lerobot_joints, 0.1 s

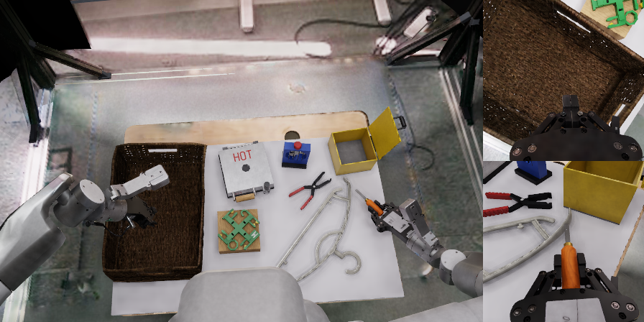R joints 53 75 -124 -77 79 -50 16, 370 -388 51, 78 49 -39, 54 -84 1, 18. L joints -112 77 122 -122 -63 50 -28, 353 212 216, 21 -37 -91, -87 -50 0, 0. Camera 14 -5 1238, 41 -1 -91, -7 -100 -2
{"right_j1.pos": 52.9, "right_j2.pos": 75.2, "right_j3.pos": -123.9, "right_j4.pos": -77.2, "right_j5.pos": 78.8, "right_j6.pos": -49.5, "right_j7.pos": 16.2, "right_grip.pos": 25, "left_j1.pos": -112.1, "left_j2.pos": 76.8, "left_j3.pos": 122.1, "left_j4.pos": -121.6, "left_j5.pos": -63.3, "left_j6.pos": 50.0, "left_j7.pos": -28.4, "left_grip.pos": 0}

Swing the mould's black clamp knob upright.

{"right_j1.pos": 48.9, "right_j2.pos": 73.4, "right_j3.pos": -121.2, "right_j4.pos": -74.3, "right_j5.pos": 80.6, "right_j6.pos": -50.1, "right_j7.pos": 17.2, "right_grip.pos": 0, "left_j1.pos": -112.1, "left_j2.pos": 76.8, "left_j3.pos": 122.1, "left_j4.pos": -121.6, "left_j5.pos": -63.3, "left_j6.pos": 50.0, "left_j7.pos": -28.4, "left_grip.pos": 0}
